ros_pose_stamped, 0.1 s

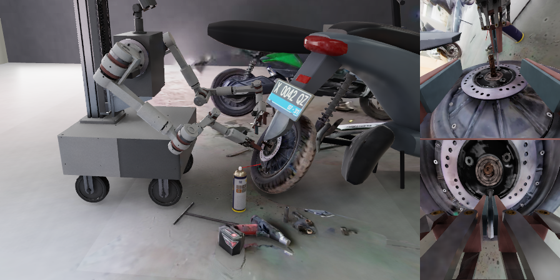R 582 49 247, 81 27 -52, 51 -77 39, 6. L 596 163 317, 2 -90 -43, -47 37 -80, 78. Camera 514 -1775 953, -9 93 -34, 99 10 0
right_pose: {position: {x: 0.5822, y: 0.0494, z: 0.2474}, orientation: {x: 0.804, y: 0.339, z: 0.488, w: 0.040}}
right_gripper: {position: 0.0056}
left_pose: {position: {x: 0.5955, y: 0.1628, z: 0.3166}, orientation: {x: 0.211, y: -0.820, z: 0.519, w: 0.119}}
left_gripper: {position: 0.0776}

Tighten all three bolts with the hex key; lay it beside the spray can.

right_pose: {position: {x: 0.5773, y: 0.0483, z: 0.2497}, orientation: {x: 0.804, y: 0.336, z: 0.489, w: 0.038}}
right_gripper: {position: 0.0000}
left_pose: {position: {x: 0.5955, y: 0.1629, z: 0.3165}, orientation: {x: 0.211, y: -0.820, z: 0.519, w: 0.119}}
left_gripper: {position: 0.0782}
